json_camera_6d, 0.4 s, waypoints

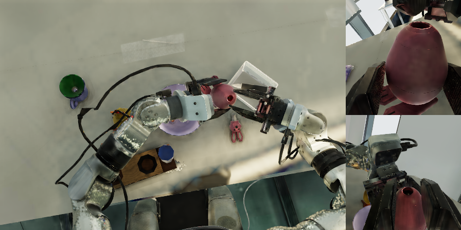R 125 -30 644, -93 -29 -22, 31 -95 -8, 26. L 110 -41 695, 92 -24 30, 19 96 19, 54. Camera 822, 0 -22 -98
{"right": {"position": [0.125, -0.030, 0.644], "rotation": [0.187, 0.140, -0.972, 0.310, -0.948, -0.077], "gripper": 0.026}, "left": {"position": [0.110, -0.041, 0.695], "rotation": [0.332, 0.117, -0.936, 0.192, 0.963, 0.188], "gripper": 0.054}}

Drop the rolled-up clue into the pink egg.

{"right": {"position": [0.159, -0.026, 0.630], "rotation": [0.138, 0.167, -0.976, 0.323, -0.939, -0.115], "gripper": 0.030}, "left": {"position": [0.110, -0.041, 0.695], "rotation": [0.334, 0.116, -0.935, 0.193, 0.963, 0.189], "gripper": 0.013}}
